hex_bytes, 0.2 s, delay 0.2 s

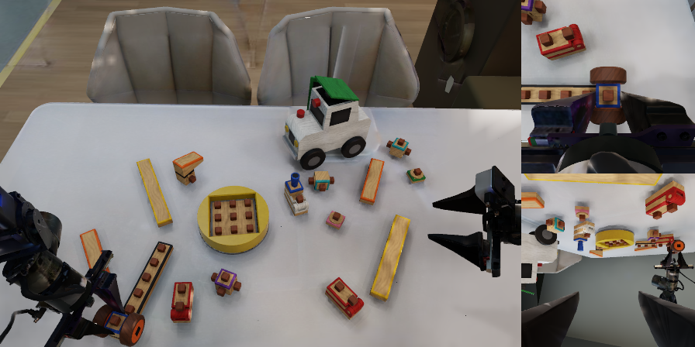R 285 525 341, -84 43 34, -38 -1 -93, 62. L -243 654 228, 44 89 -13, -28 0 -96, 31. Camera 702, 0 76 64, 100 0 0

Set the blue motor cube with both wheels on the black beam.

800800800800800800400800800800800800800629
